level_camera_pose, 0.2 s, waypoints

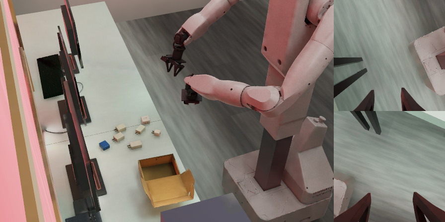R 30 1463 2051, -26 94 -22, -65 0 76, 53. L 128 1427 1734, 5 91 42, 100 -3 -5, 32. Base. Head 0 40. Camera 1548, 0 65 76, 100 0 0
R508866763474594478435500576053 L532857683505591542600497495032 B500500500 E500500

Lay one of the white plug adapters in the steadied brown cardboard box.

R508866763474594478435500576054 B508506507
